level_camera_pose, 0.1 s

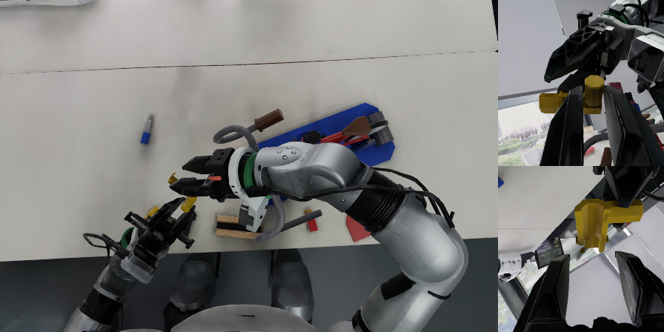R -101 588 72, -86 51 2, -35 -56 -75, 33. L -100 608 31, 64 -59 49, 75 32 -59, 12. Camera 862, -1 99 15, 100 1 0
R475647268414551502465444425033 L475652258564441549575532441012

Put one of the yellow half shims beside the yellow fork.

R473648268414550502465443425034 L475652258564441549575532441000
